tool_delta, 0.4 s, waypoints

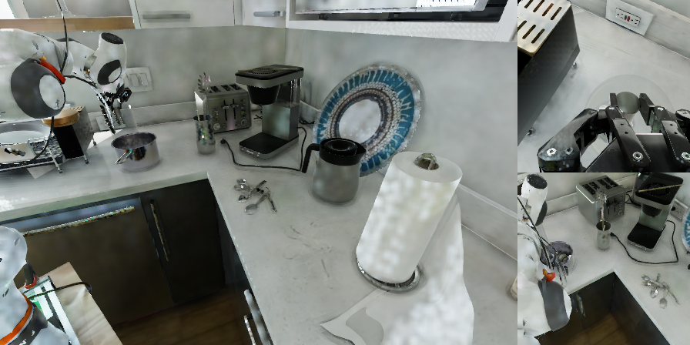R -642 335 1108, -42 81 41, 67 -3 74, 32. Camera 527, -1 53 85, 100 1 0

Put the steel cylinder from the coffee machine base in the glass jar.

R493503522497496499468
